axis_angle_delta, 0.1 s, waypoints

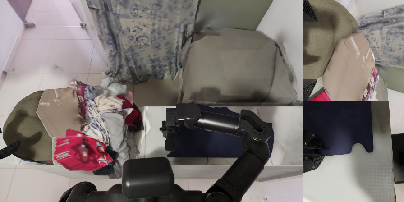R 344 -108 24, 1 -1 -100, 6 100 -1, 9. L 268 559 301, 70 -38 -60, -46 -89 2, 103. Camera 20 -28 1103, 45 1 -89, 0 -100 -1

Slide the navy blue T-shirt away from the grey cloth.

right position: -0.3 6.8 -0.1; rotation: 0.23 0.33 0.91 1.6; gripper: 0.0
